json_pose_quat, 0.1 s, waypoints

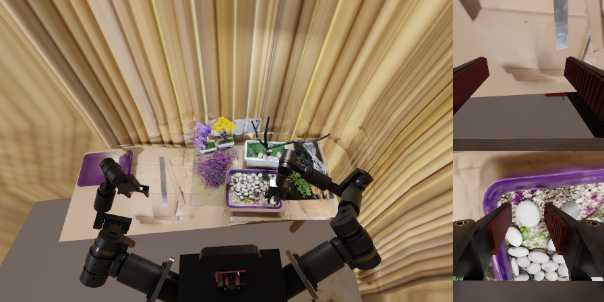R 346 -260 53, -6 1 -100, 18 98 0, 40. L 377 457 173, 1 -3 -100, -1 -100 3, 86. Camera -118 3 1385, 52 -1 -85, -5 -100 -2
{"right": {"position": [0.346, -0.260, 0.053], "rotation": [0.032, -0.091, -0.995, -0.001], "gripper": 0.040}, "left": {"position": [0.377, 0.457, 0.173], "rotation": [0.013, 1.000, -0.006, 0.007], "gripper": 0.086}}

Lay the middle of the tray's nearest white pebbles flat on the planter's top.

{"right": {"position": [0.352, -0.246, 0.093], "rotation": [0.027, -0.086, -0.996, -0.002], "gripper": 0.042}, "left": {"position": [0.377, 0.456, 0.173]}}
